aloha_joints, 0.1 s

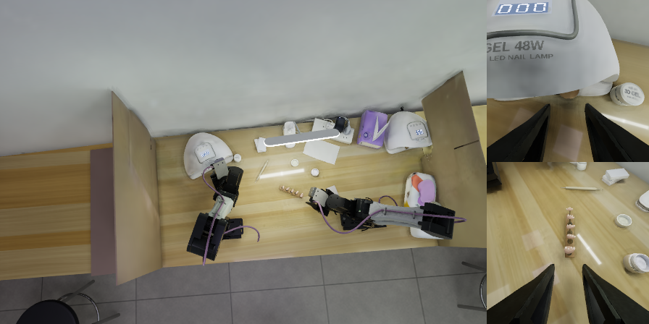R joints 71 51 4 3 6 6, 95 -88 48, 34 64 -69, 89 -46 0, 39. L joints -23 70 10 6 -29 -33, 249 293 36, 66 25 -71, 34 -94 -1, 48. Camera -39 212 1423, 22 -2 -97, -7 -100 0
[-0.406, 1.227, 0.182, 0.101, -0.512, -0.580, 0.53, 1.235, 0.890, 0.074, 0.051, 0.106, 0.105, 0.43]

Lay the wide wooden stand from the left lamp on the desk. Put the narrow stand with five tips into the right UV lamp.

[-0.357, 1.298, 0.201, 0.190, -0.454, -0.507, 0.53, 1.210, 1.092, 0.056, 0.364, 0.086, 0.082, 0.43]
